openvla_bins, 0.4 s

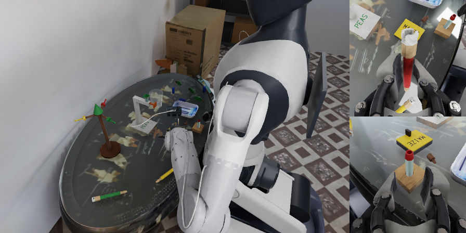R 177 25 1275, -94 35 -7, -29 -66 70, 39. L 9 61 1075, -3 -14 99, 100 -3 3, 16. Camera 958, 0 -72 -69

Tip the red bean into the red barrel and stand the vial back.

123 130 128 128 128 128 60 128 128 128 128 128 128 0
